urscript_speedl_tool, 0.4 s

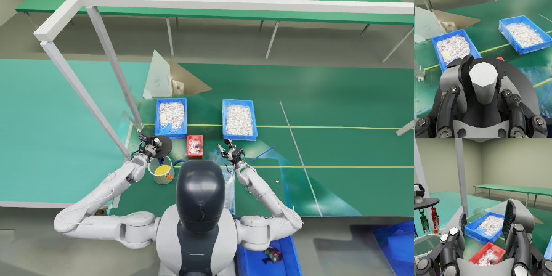R 113 944 589, -61 -38 69, 75 0 66, 54. L -266 961 609, 37 21 91, 93 -1 -38, 26. Camera 1408, 2 84 55, 100 -2 0

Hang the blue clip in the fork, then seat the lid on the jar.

speedl(in_tool([0.000, 0.000, 0.000, 0.00, 0.00, 0.00]), a=5) # right
rq_move(140) # right
speedl(in_tool([-0.029, -0.028, -0.020, 0.09, 0.00, -0.01]), a=5) # left
rq_move(255) # left
